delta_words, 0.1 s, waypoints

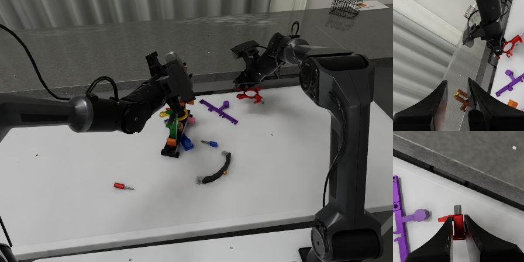R 140 508 733, -26 87 43, 84 -2 55, 11. L -44 344 562, 52 11 85, 39 85 -35, 25. Camera 582, -3 70 72, 100 4 0

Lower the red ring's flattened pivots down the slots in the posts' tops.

R left 32 up 13 near 20 cw 1 close 11 L right 15 down 39 near 12 cw 1 tipleft 4 open 1
